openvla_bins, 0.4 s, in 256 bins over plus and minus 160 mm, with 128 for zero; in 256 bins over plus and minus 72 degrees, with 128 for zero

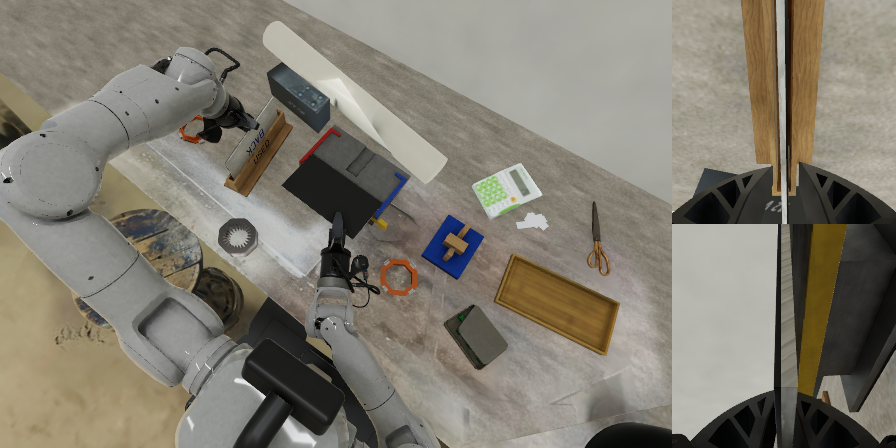R -1 -14 917, 7 -92 38, -3 38 93, 5. L -230 -250 931, 16 4 99, -89 -43 16, 24. Camera 954, 0 -34 -94

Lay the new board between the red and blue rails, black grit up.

134 122 131 129 129 128 0 128 128 128 128 128 128 67
